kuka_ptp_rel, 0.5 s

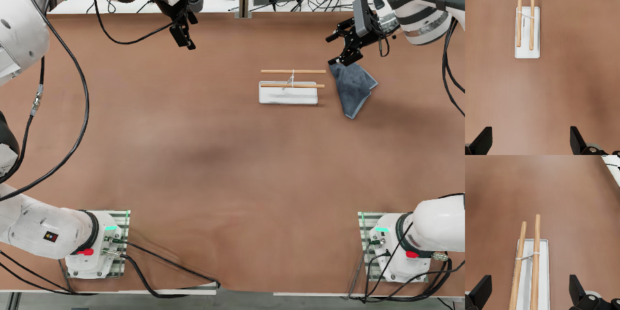R joints -6 12 17 -117 52 126 -113, 576 -278 248, 2 71 -71, 100 -2 2, 88. L joints -18 8 -12 -96 -12 111 64, 525 151 383, -1 -29 -96, -100 3 0, 88. Camera -54 27 1029, 32 2 -95, 1 -100 -1

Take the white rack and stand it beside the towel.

END
